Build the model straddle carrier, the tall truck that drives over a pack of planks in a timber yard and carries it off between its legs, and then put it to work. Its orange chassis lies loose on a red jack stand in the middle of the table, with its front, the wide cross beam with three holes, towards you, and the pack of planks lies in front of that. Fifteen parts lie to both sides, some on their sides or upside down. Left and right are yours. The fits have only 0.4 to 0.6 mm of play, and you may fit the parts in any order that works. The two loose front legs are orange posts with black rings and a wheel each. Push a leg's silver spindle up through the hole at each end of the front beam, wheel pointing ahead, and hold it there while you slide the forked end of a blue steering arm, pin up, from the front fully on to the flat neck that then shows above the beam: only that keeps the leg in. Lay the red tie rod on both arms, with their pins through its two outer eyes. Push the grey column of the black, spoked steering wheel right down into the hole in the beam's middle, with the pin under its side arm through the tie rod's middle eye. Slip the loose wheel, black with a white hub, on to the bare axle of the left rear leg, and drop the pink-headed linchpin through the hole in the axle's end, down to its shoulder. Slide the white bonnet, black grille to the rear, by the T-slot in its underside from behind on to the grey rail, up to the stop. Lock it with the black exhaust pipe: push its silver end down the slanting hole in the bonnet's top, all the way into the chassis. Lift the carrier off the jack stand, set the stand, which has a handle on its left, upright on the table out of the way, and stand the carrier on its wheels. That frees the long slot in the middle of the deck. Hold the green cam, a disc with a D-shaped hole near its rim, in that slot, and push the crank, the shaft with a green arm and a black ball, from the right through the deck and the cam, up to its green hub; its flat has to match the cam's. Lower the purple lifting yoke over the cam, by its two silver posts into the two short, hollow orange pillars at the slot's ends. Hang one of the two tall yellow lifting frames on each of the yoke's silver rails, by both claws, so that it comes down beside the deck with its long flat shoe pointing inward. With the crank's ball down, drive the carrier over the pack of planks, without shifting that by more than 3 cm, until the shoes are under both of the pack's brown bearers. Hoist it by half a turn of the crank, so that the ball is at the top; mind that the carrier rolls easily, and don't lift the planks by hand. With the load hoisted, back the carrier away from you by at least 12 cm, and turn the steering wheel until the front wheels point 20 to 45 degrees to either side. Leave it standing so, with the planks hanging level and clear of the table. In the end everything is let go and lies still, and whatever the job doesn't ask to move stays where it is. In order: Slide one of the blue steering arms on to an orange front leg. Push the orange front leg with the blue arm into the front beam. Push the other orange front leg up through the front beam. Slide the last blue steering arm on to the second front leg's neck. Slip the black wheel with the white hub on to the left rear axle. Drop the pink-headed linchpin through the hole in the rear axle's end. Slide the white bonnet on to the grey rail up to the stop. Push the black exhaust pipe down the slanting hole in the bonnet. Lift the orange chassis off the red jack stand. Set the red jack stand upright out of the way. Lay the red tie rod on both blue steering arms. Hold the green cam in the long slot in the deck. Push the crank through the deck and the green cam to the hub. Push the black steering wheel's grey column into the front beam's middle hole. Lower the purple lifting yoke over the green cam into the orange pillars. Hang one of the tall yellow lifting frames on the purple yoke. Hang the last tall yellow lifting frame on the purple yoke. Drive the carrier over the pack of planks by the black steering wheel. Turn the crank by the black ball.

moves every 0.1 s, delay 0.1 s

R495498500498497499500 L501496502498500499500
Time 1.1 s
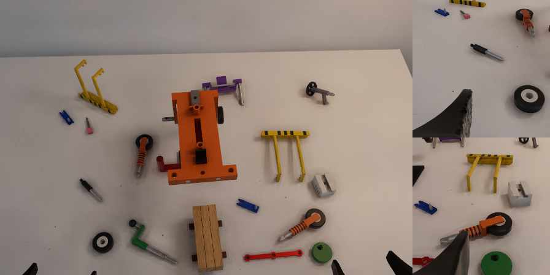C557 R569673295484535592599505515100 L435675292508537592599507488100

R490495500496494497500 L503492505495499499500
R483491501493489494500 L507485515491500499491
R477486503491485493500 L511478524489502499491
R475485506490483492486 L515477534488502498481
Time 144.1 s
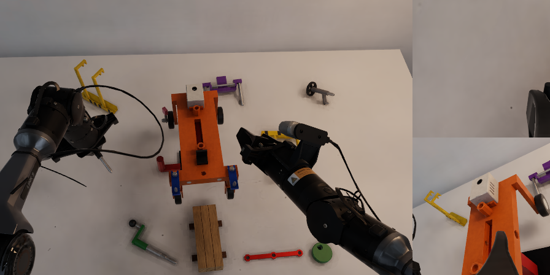C557 R520649348458536583579560514050 L439675356497597524581488558011

R498491520493489491500 L521464516515508505490
R500493522495486491500 L523464518517508505490
R502494526496485492500 L525464520518508505490
R502494523497486494500 L521468519516507504490
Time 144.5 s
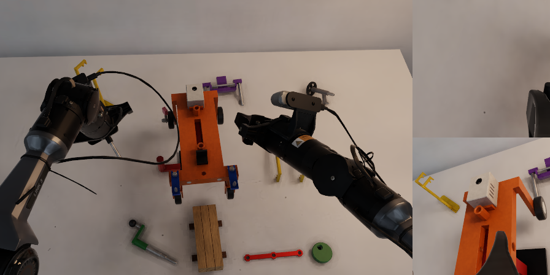C557 R520647356453547574583551520050 L447666360494592538587486547011

R506497525499485494500 L523468521517507503490
R509501527500482495500 L524467522519508503490
R508501524501484497500 L521471520517507503490
R509504524502483500500 L523469521518507503490
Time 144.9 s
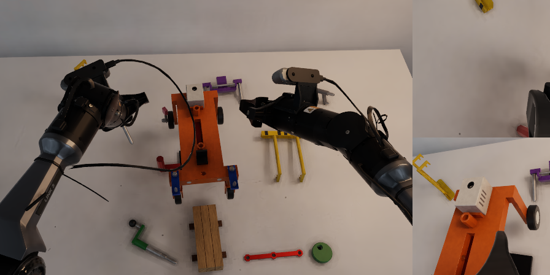C557 R523649365446553565583545532050 L454658366494585553592484537011

R510506526504482502500 L526467523519507503490
R509504522504484503500 L523471520517506502490
R509506522506485506500 L526472521517508502490
R508508521508484509500 L528475523517509502490
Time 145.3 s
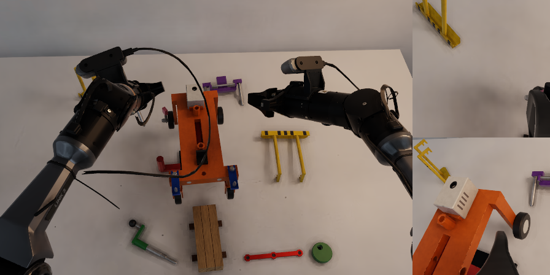C557 R527654374436552556577544546050 L462650372496574567595482526011

R506504517507486509500 L525479521515508502490
R507505516509488512500 L529481521515509502490
R507504517510489514500 L532482522516510503490
R505501514510491513500 L528484519514509502490
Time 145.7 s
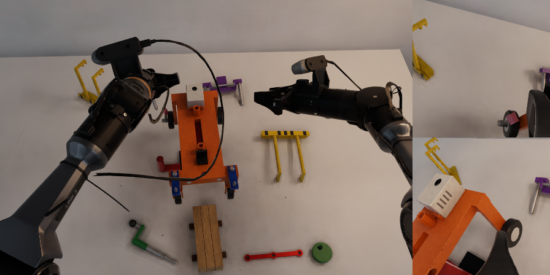C557 R530660380425543550566548558050 L470644378500563578597481514011

R503495508507494510500 L531486518514510503490
R500489502505496506500 L531487517513510503490
R498485500504497504500 L528489514512509502490
R498485500503498503500 L526492512510508502490
